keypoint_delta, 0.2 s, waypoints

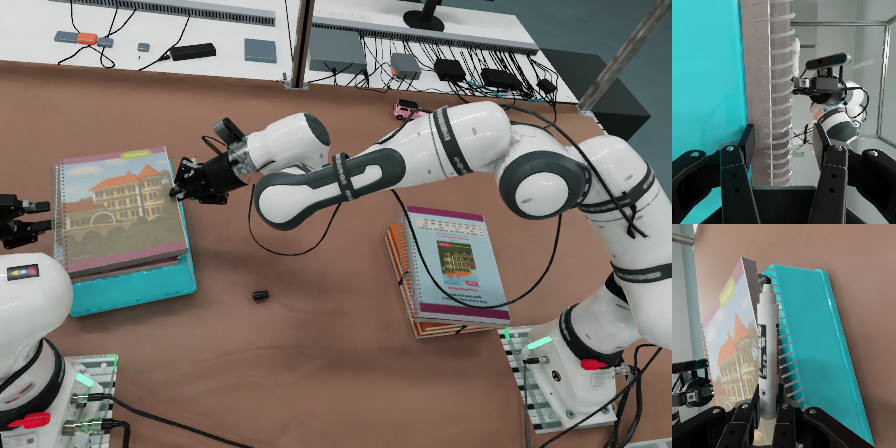R -207 715 587, -76 65 2, 65 76 -2, 16. L -433 728 504, 93 1 36, 1 -100 0, 52. Camera 865, 15 78 61, 98 -18 0

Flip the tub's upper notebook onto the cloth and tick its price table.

R460510482507508500485484500 L500502501500490499502499499
